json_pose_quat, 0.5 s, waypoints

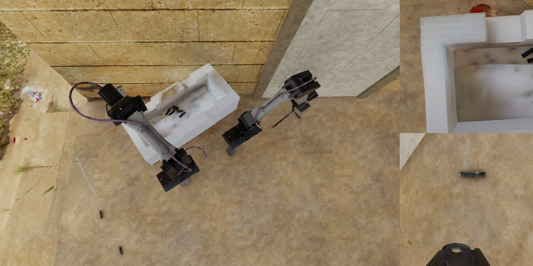R -40 -681 353, 2 -58 -81, -100 -2 -1, 11. L 276 251 759, 47 -1 -88, -2 -100 1, 90. Camera -211 201 1585, 27 -17 -95, -54 -84 0
{"right": {"position": [-0.040, -0.681, 0.353], "rotation": [0.213, 0.679, -0.668, 0.220], "gripper": 0.011}, "left": {"position": [0.276, 0.251, 0.759], "rotation": [0.005, 0.970, -0.008, 0.243], "gripper": 0.090}}

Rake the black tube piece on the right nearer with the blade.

{"right": {"position": [-0.059, -0.707, 0.346], "rotation": [0.258, 0.669, -0.644, 0.267], "gripper": 0.000}}
